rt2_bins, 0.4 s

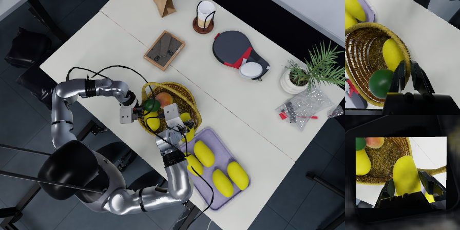R 337 -105 159, 49 6 -87, 75 -53 38, 57. L 264 70 74, -5 -45 -89, -59 73 -34, 11. Camera 146 -216 1075, 20 18 -96, 65 -76 0

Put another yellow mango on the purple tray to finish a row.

0 109 88 136 131 138 153 202 128 128 128 128 128 128 255
